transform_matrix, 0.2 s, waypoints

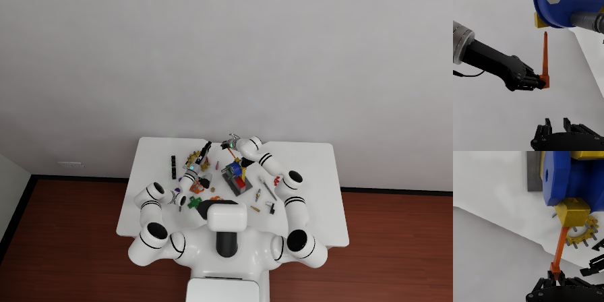R 564 34 208, 52 36 -78, -57 82 1, 11. L 556 118 195, 92 -38 -8, -2 15 -99, 27. Camera -157 -18 1373, 50 3 -87, 4 -100 -2
right matrix: -0.641 -0.567 0.517 0.564 -0.436 0.824 0.363 0.034 -0.631 0.007 -0.776 0.208; gripper: 0.011
left matrix: -0.387 -0.019 0.922 0.556 -0.912 0.153 -0.380 0.118 -0.134 -0.988 -0.076 0.195; gripper: 0.027

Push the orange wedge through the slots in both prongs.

right matrix: -0.643 -0.564 0.517 0.555 -0.434 0.826 0.361 0.027 -0.631 0.008 -0.776 0.206; gripper: 0.000
left matrix: -0.387 -0.017 0.922 0.557 -0.912 0.152 -0.380 0.117 -0.133 -0.988 -0.075 0.195; gripper: 0.028
